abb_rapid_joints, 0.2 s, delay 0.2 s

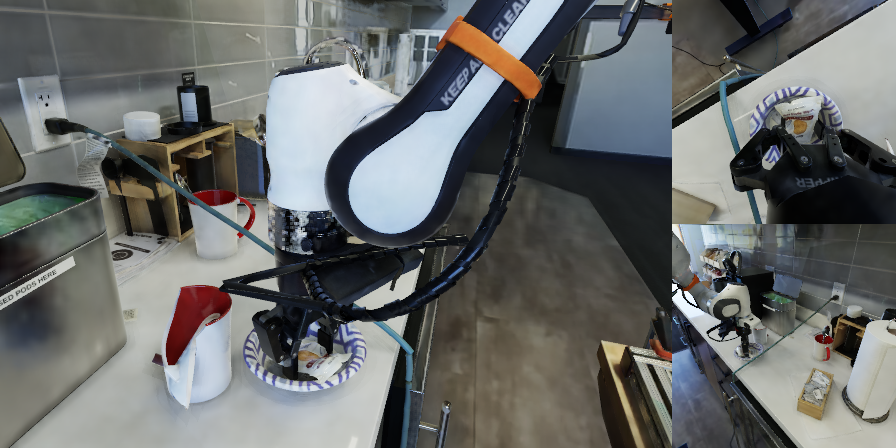R joints 4 13 2 -134 -2 148 34, 516 64 23, 0 0 -100, 44 90 0, 53. Camera 348 464 397, 30 -87 -40, -94 -34 3
MoveAbsJ [4.4,13.0,2.4,-133.7,-2.3,147.7,34.2], vmax, fine, tool0;
g_MoveTo 53.1;

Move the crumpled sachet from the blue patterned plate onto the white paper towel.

MoveAbsJ [3.6,2.8,1.8,-131.9,-0.7,135.7,31.4], vmax, fine, tool0;
g_MoveTo 13.2;
